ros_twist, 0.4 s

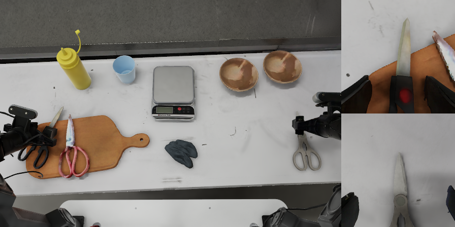R 289 -419 86, 43 0 -90, -1 -100 0, 98. L 296 406 39, 55 -16 -82, -32 -95 -3, 59. Camera -3 -4 863, 39 1 -92, -1 -100 -1

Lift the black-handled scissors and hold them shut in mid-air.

right_twist: {linear: {x: 0.000, y: 0.000, z: 0.000}, angular: {x: 0.00, y: 0.00, z: 0.00}}
right_gripper: {position: 0.099}
left_twist: {linear: {x: 0.000, y: 0.000, z: -0.002}, angular: {x: 0.00, y: -0.01, z: 0.00}}
left_gripper: {position: 0.060}
